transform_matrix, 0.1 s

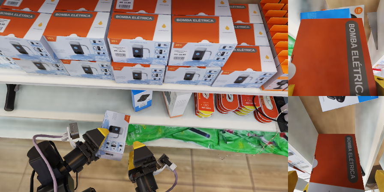R 175 74 140, 91 42 -3, -12 18 -98, 94. L 207 175 162, 73 -64 -23, 13 -20 97, 70. Camera 49 35 756, 47 3 -88, 6 -100 0
right matrix: 0.402 -0.115 0.909 0.175 -0.891 0.179 0.417 0.074 -0.211 -0.977 -0.031 0.140; gripper: 0.094
left matrix: 0.667 0.129 0.734 0.207 0.742 -0.202 -0.639 0.175 0.066 0.971 -0.231 0.162; gripper: 0.070

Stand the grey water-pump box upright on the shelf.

right matrix: 0.409 -0.122 0.905 0.173 -0.880 0.208 0.426 0.080 -0.240 -0.970 -0.022 0.149
left gripper: 0.029
